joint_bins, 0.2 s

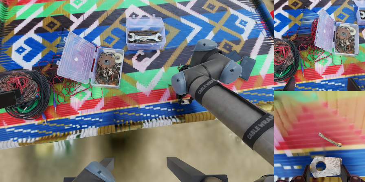R joints -69 -114 -105 -80 103 17, 433 -216 31, -53 3 -85, 0 -100 -4, 53. L joints -44 -53 -110 -85 71 42, 372 373 423, 48 2 -88, 0 -100 -2, 88. Camera 277 49 743, 29 -1 -96, -1 -100 1

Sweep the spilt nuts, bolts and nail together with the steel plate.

127 125 133 126 127 127 102 128 128 128 128 128 128 255
